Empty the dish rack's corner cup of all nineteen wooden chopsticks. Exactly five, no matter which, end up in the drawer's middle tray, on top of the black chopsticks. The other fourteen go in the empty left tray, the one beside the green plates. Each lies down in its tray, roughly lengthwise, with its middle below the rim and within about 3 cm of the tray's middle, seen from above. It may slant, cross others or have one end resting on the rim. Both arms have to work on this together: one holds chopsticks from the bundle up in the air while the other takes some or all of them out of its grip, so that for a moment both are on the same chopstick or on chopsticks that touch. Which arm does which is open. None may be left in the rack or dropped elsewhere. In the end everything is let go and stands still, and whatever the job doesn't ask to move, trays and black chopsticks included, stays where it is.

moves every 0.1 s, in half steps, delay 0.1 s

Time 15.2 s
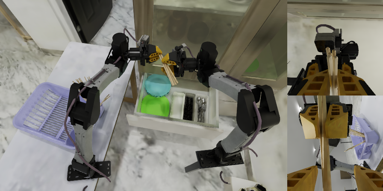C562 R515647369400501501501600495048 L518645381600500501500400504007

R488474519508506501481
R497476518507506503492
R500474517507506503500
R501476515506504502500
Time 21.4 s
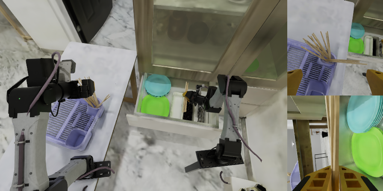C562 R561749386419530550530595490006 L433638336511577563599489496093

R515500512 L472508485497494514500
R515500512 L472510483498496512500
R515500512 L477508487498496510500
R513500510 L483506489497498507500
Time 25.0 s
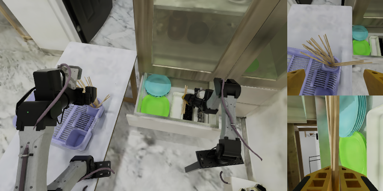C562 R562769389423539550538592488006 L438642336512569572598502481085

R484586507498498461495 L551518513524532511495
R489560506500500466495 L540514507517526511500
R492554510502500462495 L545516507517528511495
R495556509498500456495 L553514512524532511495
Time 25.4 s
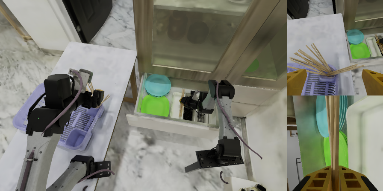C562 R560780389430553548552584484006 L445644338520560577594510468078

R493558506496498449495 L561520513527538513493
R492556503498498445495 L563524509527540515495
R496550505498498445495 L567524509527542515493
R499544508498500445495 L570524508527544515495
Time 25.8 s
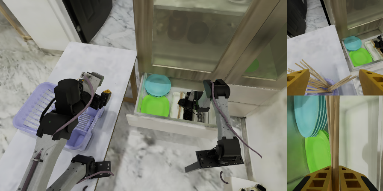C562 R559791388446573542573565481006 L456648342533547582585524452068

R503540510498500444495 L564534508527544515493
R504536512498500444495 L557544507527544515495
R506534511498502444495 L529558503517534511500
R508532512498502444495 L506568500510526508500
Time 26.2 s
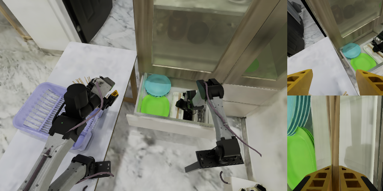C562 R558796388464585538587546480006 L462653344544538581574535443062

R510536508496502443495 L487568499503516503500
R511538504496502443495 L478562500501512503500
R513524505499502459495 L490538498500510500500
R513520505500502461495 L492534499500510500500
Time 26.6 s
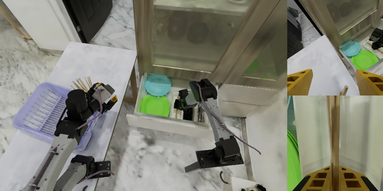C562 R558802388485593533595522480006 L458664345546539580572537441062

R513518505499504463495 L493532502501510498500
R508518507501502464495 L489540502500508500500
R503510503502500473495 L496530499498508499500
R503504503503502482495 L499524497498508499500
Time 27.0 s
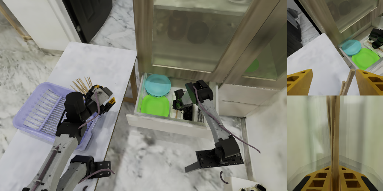C562 R559805388499595531598507480006 L455669345547539579571537440062

R505500504504502489495 L498520499501506498500
R501498503503502493495 L496522500
R497498501502502494495 L496524500
L496522500
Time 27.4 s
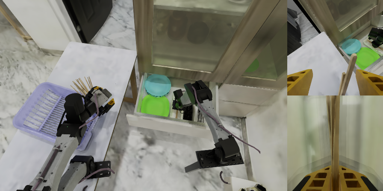C562 R560805388502595531598505480006 L454671345547538579570538440062

L496520499
R496498500 L496520499
R496498500 L500514500
L503510499
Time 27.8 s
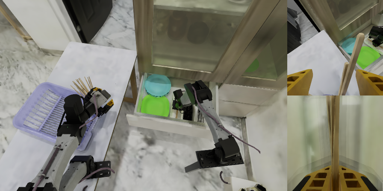C562 R560805388503595531598504480006 L453674346548538579570538440062

L504506500
L503504499
L503506499
L503504499
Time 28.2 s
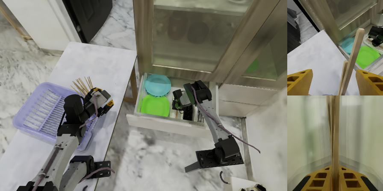C562 R560805388504595532598503480006 L453674346548538579570538439062

L503504499
L503504499
L503504499
L503504499
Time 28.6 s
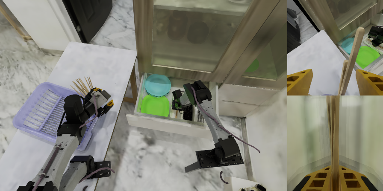C562 R560805388504595532598503479006 L453674345548538579570537439062

L503504499
L502504501
hold
hold
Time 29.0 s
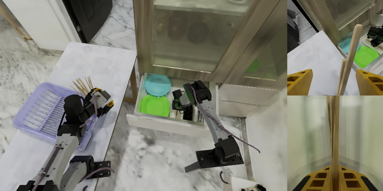C562 R560805388504595532598503479006 L453674345549538578569537438062

hold
hold
R500500500500498500514 L493496502500500500485
R499500502500498500509 L488492504500500500485
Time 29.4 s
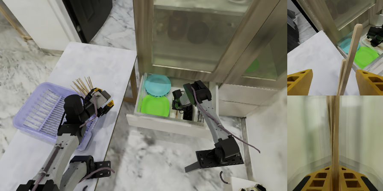C562 R560805388504595532598503479009 L453674346549538578570537438054

R499500502500498500505 L490492503500500500460
L497490501500502500460
L501490503500502500471
L501488503502502501490
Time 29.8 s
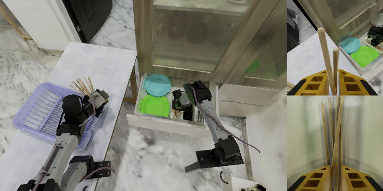C562 R560805388504595532598503479014 L451675346549538578569538438003

L501488503
L501488503
L501488503
R496486511504500501500 L501466509503500497498
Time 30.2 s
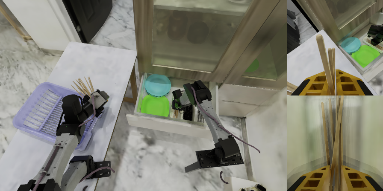C562 R560805389504595532598503479014 L451675346549538578569538438003

R492470525506500502500 L501442515508500497498
R493442523506500502500 L509410516510498497498
R493414523506500502500 L519390512509498499498
R493388523506500502500 L528374506509496499498
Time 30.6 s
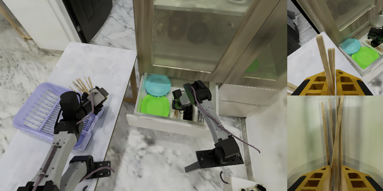C562 R560802388505595531598502479014 L452667347550539577569537437003

R491376529509500504500 L533364504511496500498
R490370520509498514500 L531374508502492490498
R490372505508496524500 L530390512493490480498
R488378498507494537506 L524422516484490470498
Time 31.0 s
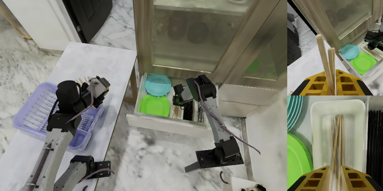C562 R558785389500594534598507480014 L459648347552537577569534436003

R487382499507494543506 L519450516479488466498
R493408502505494536500 L513470510481490471498
R488410498506494539505 L519470507479494471498
R484404492507492543505 L521466508478496468498
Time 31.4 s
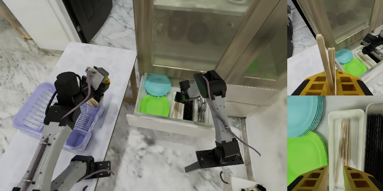C562 R557772389483592536595524482022 L460644349554539575576516437003

R487412490504492538500 L521466506484498470498
R486402497508492540500 L524466505482498469498
R485396494511492543500 L524464505481498467498
R488408491509492538500 L522464504483498472498
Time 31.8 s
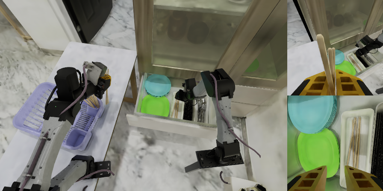C562 R555761387466586537589542484024 L463642351558539572579498438003

R488404491506492539509 L526466506481498471498
R485396488507492542509 L528466506480500469498
R486402486506492539500 L528468506481500471498
R485396483506492539500 L530470505479500471498
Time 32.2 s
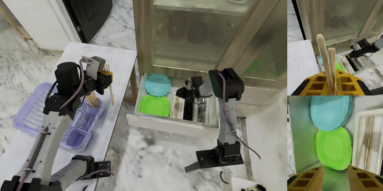C562 R554749386451578538581557488033 L465640353562538569578480441003

R485394479504492540500 L533468509479502472498
R485394477501492541500 L533468509479502472498
R487390478501492541509 L535470509479504472498
R487388473501490541509 L538472508479506472498
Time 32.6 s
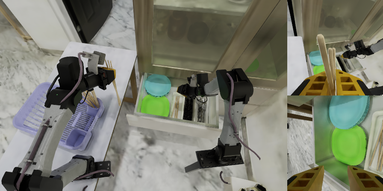C562 R552736385437568537571570493038 L469638355567537564574463444003

R486386469501490541500 L541472511479506472498
R488412476501492530500 L532476506484504481498
R489412474499492530505 L534474507486506482498
R489408468497492531505 L539470511484508481498
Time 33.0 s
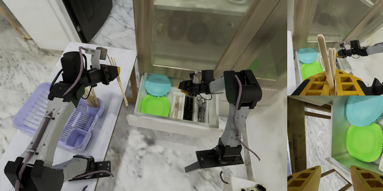C562 R550724383427558534561579495044 L473637357572537559569449448003

R491392469500492534500 L545472515481510478498
R494412476502494529500 L535478509485508483498
R491414473500492528500 L538480508485508483498
R492414465495490528500 L543474510484510481498
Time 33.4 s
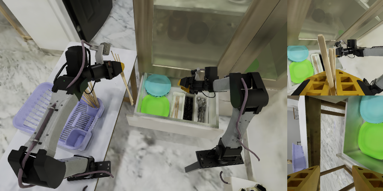C562 R548712381419549532551586497046 L478636360577536553562439451003

R490396464497490531500 L550476515481512478498
R494410476503492525500 L539480511486508482498
R494408476503492527508 L539480511486508482498
R494406472498490527508 L544476513484510481498
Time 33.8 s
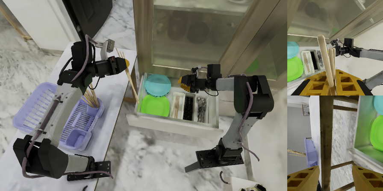C562 R546701377413541527542591498050 L483636362582534546554428457003

R492390471499490530500 L553476518483512478498
R496404483505492526500 L541482511487510484498
R495398485505492526505 L541486511485508483498
R495394481503492527505 L546484514484510481498
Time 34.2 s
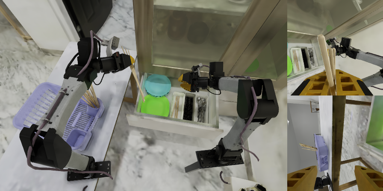C562 R544691374408533523533594497056 L488636366586531540546420462003

R495378479504490529500 L555486519481512478498
R498396484503492525500 L542490512485510483498
R496398481503490525500 L543494510483508483498
R495396479501490526500 L548490514484510481498
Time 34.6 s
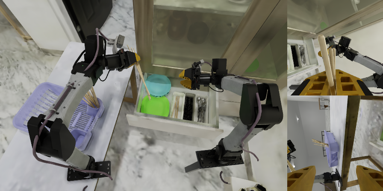C562 R542680372405523520523597497058 L494637369590526534537413467003

R494380476502488529500 L557496518478512479498
R496400477501490524500 L544500513481510484498
R494404472497488525508 L544502513479508483498
R491404469492488525508 L548496514481510482498
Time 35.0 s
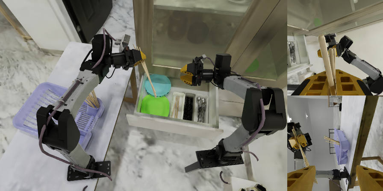C562 R541666372402511518512599505062 L500639373594520528528407475003

R488400459484486524500 L557500518478512481498
R492436454474486518500 L545502511480510486498
R478450462468488511500 L544502513478508485498
R470452473472492506500 L545496515481508482498
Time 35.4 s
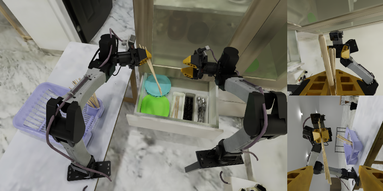C562 R540653371401502514502600505065 L507642376596515522519403483003

R466440478483494504500 L547496516481510482498
R472430489496498505500 L545506511477510487498
R483438493 L532500506482506491498
R492454493 L532494506487506490498
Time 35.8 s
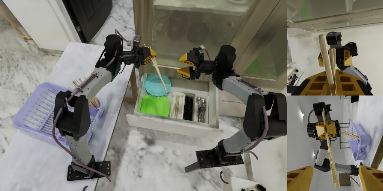C562 R534648369401501510500600497065 L512644379598510518511401492003

R499466491 L533490509490506487498
R499468491 L537494510489506489498
R499466491508500501500 L534502507486506492498
R500466489508500501500 L531500508488506491498
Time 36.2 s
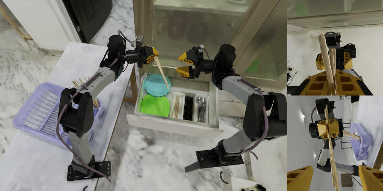C562 R534647369401501511500600495065 L515645380599506515506400497003

R500466489508500501500 L529494507493504491498
R500470489508500501500 L528494506492504493498
R500468489508500501500 L528496505492504493498
R500468489508500501500 L525494503496504494498
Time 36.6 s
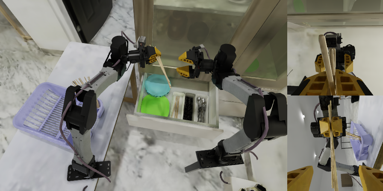C562 R534647369401501511500600495065 L518645382599502513502400501003

R500470489508500501500 L521492502497504497498
R500468489508500501500 L517490500
R500468489508500501500 L515488499
R500470489508500501500 L515490499
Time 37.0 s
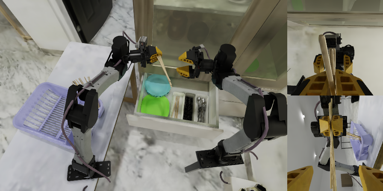C562 R534647369401501511500600494065 L518645382599502512501400503003

R500468489508500501500 L515492499
R500470489508500501500 L515492499
R500470489508500501500 L515494499
R500468489508500501500 L515494499
R500468489508500501500 L515494499
R500468489508500501500 L515494499
R500468489508500501500 L515494499
R500468489508500501500 L511494500
R499474491508500501500 L506496502
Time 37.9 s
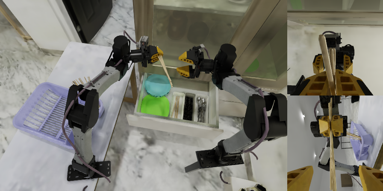C562 R534645369401500511500600497065 L520645381599501511501400502003

R500486496 L500498504
L500498504
L500498504
L500498504
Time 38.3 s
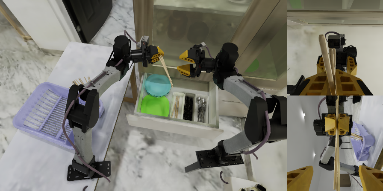C562 R534643368401500511500600498065 L520644382599501511501400502003

L500498504
L500498504
hold
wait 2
R470500506500498500496
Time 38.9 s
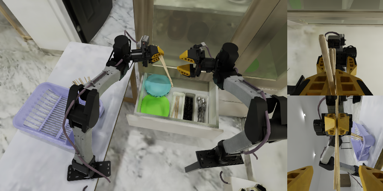C562 R534643368401500511500600498065 L520644382599501511501400502003

R440500511 L500500500
R439502513
R437514525494502498494
R432520532493506497494
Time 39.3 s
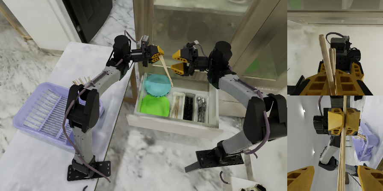C562 R524641368400499508499600501059 L520644382599501511501400502003

R442520529494504498500
R456522524494506498491
R470522523494506498491
R480520518496506499477
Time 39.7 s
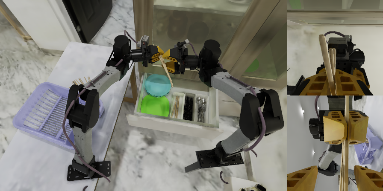C562 R516641370400500508500600500048 L520644382599501511501400502003

R490520515496504499481
R497520514494502498491
R498518512
R498516512
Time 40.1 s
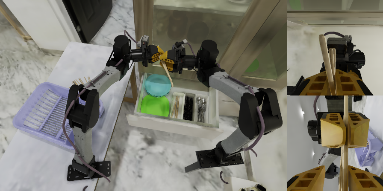C562 R514641370400500509500600500029 L520644382599501511500400502003

R498516510
R498516510496502499471
R498516510496502499471
R499508508500502500492 L501510496
R500506506500502500495 L502510494
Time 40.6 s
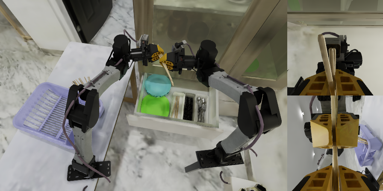C562 R514643371400501509500600498006 L520643382599500512500400502003

R500506506500502500495 L501510496
R500506506500502500495 L501510496
R500506506 L501510496499502502531
R500506506 L501510496499502502531
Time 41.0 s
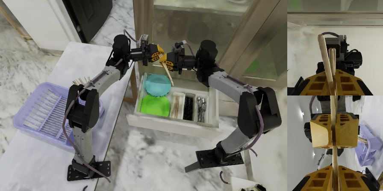C562 R514642371400500509500600498004 L520643382599500512500400501024

R500506506 L501510496499502502517
R500510504 L499510497
R499508504 L498508499
R499510504 L498508499
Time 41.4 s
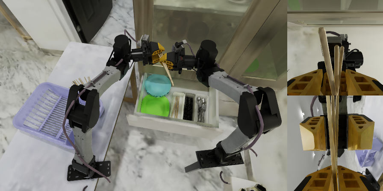C562 R514642371400500510500600498004 L520643382599500512500400501033

R527516502 L467508496497500501508
R557524503501502498498 L438508493497500501508
R580532499 L414502488
R568530496 L423480489
R560540493501504496498 L427464483511496504505
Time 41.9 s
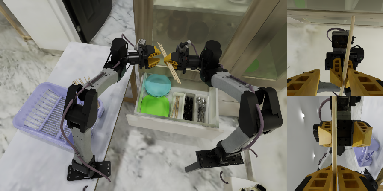C562 R523644374401500513500600498003 L512649382599503512502400507040

R555560491501504496498 L439454468516496513505
R562578494500508496498 L439448459526494516500
R553568497498506495498 L452446469532496510500
R550572498498506495498 L449452476534494513500
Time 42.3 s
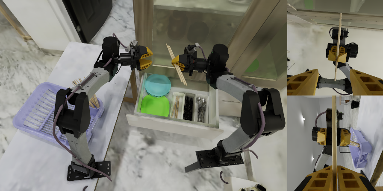C562 R531650374402501518501600499003 L505646378598510515510401505045

R554580499498506495498 L449468476527490519500
R563596503496508494498 L445464476530488522500
R549586502495506496498 L455454485535490516500
R548588499495506496498 L454448486539488515507
